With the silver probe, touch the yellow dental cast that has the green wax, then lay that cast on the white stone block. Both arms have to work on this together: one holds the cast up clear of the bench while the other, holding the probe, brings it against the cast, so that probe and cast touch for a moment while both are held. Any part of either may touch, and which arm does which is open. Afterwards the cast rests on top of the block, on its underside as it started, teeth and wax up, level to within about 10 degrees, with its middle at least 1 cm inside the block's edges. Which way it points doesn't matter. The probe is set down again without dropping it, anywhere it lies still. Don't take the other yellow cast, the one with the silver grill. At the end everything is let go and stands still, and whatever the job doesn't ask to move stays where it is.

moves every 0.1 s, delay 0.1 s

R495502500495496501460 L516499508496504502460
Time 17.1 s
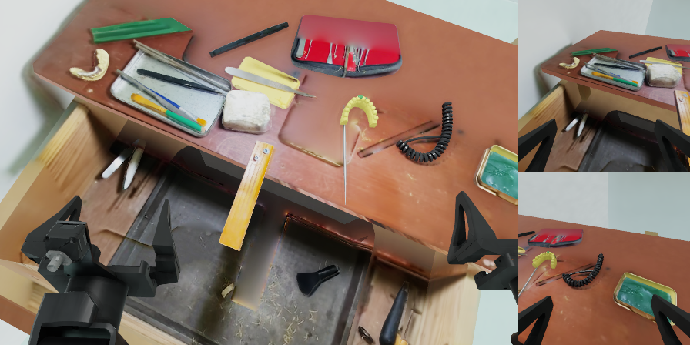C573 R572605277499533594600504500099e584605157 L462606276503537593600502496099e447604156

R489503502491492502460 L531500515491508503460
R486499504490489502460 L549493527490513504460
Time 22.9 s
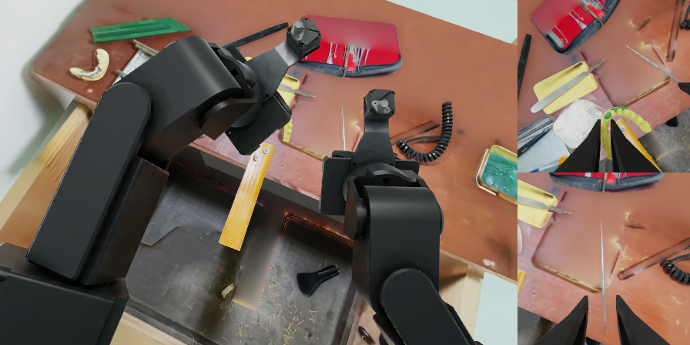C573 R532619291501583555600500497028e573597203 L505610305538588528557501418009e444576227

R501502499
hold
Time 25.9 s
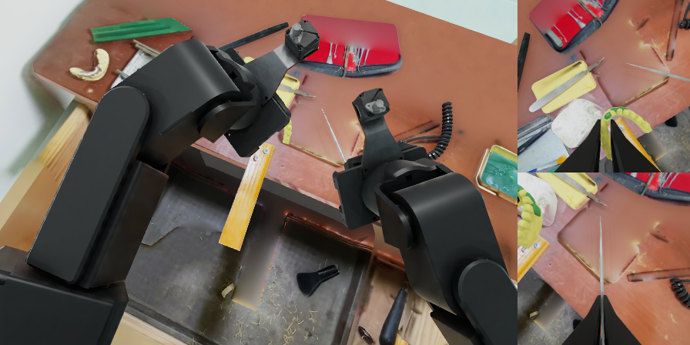C573 R530615288480585549593501536002e589592206 L505610305538588528558501418009e444576227

R490465486507478502498
R488473482507478502499
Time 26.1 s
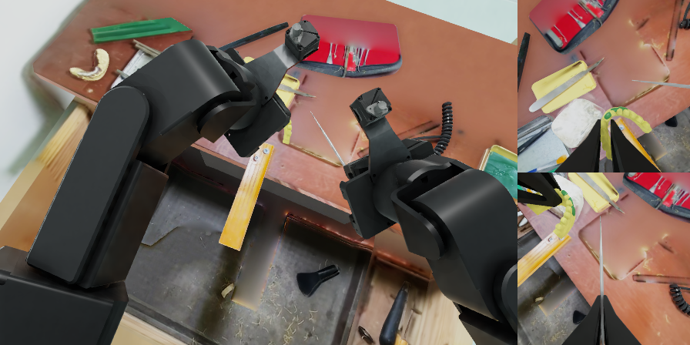C573 R528610285471584546586502551002e594590207 L505610305538588528558501418009e444576227

R488485493504487501499e514489508
R492492508504497501499e503491512
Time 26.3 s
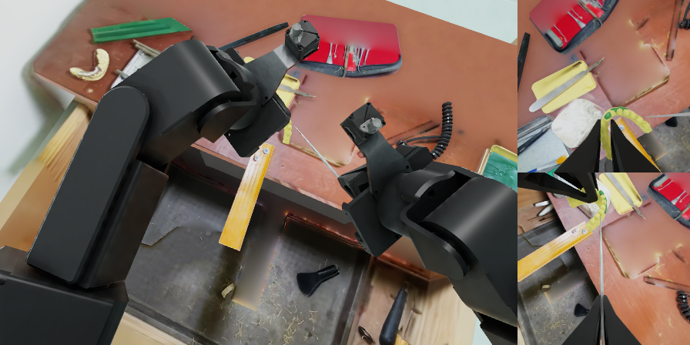C573 R526608281464583543578502563002e597589207 L505610305538588528558501418009e444576227

R494492511503500501499
R499494505
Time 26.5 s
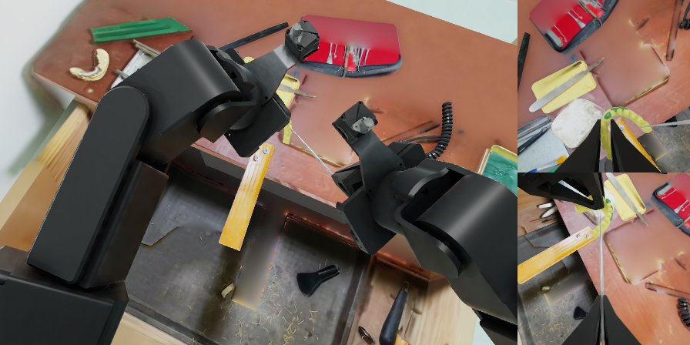C573 R524607283463582544577500564002e598587209 L505610305538588528558501418009e444576227

R498492502
R497491502
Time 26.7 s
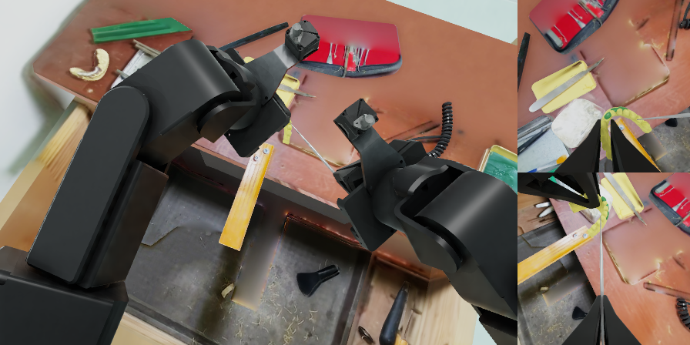C573 R525608283464582544577500563002e598587209 L505610305538588528558501418009e444576227

R497491502503499501499
R497491502
R498492502
R498492502
